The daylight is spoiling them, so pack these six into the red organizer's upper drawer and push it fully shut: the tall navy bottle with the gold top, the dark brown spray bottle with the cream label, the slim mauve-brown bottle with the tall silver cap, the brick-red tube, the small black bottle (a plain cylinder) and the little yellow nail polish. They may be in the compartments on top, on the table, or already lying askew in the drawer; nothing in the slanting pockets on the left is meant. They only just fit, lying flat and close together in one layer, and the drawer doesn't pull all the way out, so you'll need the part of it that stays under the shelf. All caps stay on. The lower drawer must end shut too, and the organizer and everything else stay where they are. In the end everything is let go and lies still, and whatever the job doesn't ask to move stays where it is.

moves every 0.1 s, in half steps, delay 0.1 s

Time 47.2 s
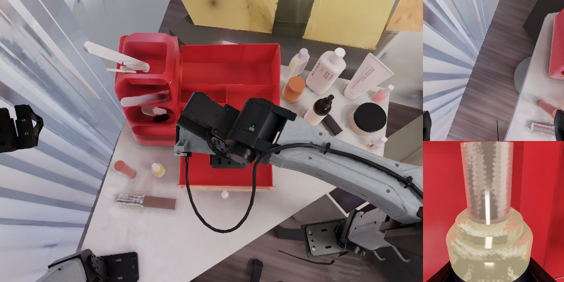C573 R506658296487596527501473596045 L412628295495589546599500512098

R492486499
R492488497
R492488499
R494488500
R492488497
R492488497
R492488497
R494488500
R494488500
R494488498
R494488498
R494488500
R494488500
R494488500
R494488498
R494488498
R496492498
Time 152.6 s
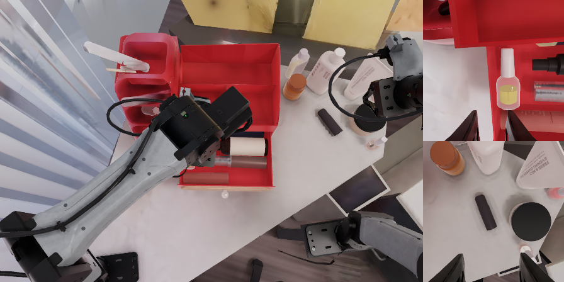C573 R586649318493594535597498524043 L483654292483596521598519492024

R488552497494480496500 L439458510500512500500
R486560501494478496500 L429466509496510500500
R486576499490474493500 L413464508494510498500
R488560497492480495500 L436470502494510498500
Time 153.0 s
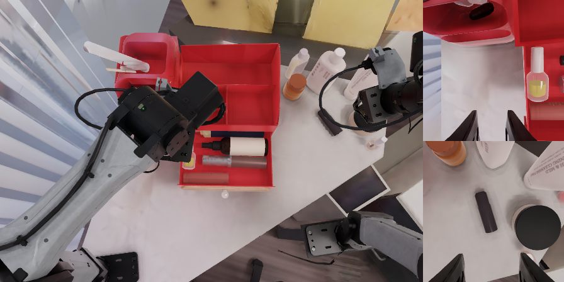C573 R585658318492594532595497532043 L472649293484597521598518491024

R488564497492480493500 L438472502494510494500
R488568501492478493500 L434476503495506492500
R488580499491476491500 L418474504495504490500
R494564498491480491500 L440478500497506492500
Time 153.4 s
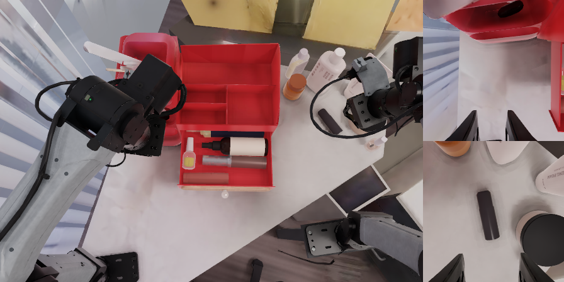C573 R583668319492595529591496541043 L460645294488597519599514491024

R492564495493480491500 L442476500501506490500
R492568499495478490500 L436478504501502488500
R490582497493476487500 L419474506505498486500
R492566493491480489500 L442478504505502488500
